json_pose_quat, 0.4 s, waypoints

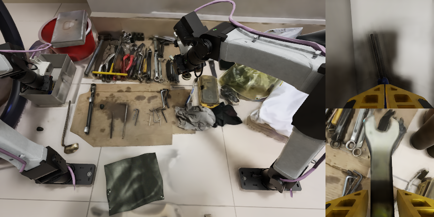R 389 -59 156, 46 20 -86, 40 -92 0, 29. L 363 552 43, 31 19 -93, 1 -98 -20, 1. Camera -32 2 617, 46 2 -89, 3 -100 -1
{"right": {"position": [0.389, -0.059, 0.156], "rotation": [0.053, -0.945, -0.196, -0.255], "gripper": 0.029}, "left": {"position": [0.363, 0.552, 0.043], "rotation": [0.100, -0.983, 0.009, -0.157], "gripper": 0.001}}

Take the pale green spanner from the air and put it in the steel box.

{"right": {"position": [0.389, -0.040, 0.159], "rotation": [0.120, -0.947, -0.170, -0.244], "gripper": 0.000}, "left": {"position": [0.365, 0.552, 0.076], "rotation": [0.098, -0.982, 0.008, -0.164], "gripper": 0.044}}
